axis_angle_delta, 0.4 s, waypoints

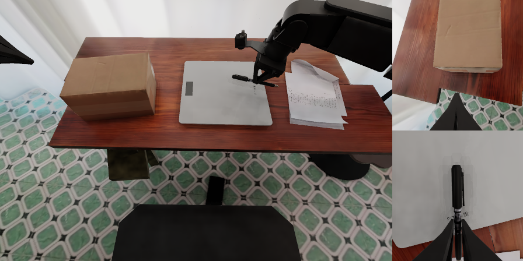R 610 -147 62, 6 19 -98, 95 -32 -1, 10. L 556 422 170, 31 -54 -78, -95 -16 -27, 0. Base. Camera 220 22 432, 50 2 -87, 1 -100 -1

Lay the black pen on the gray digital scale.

right position: -0.1 4.2 0.2; rotation: 0.65 -0.17 0.74 0.9; gripper: 0.0
left position: 0.0 0.0 0.0
base: 0.0 0.0 0.0
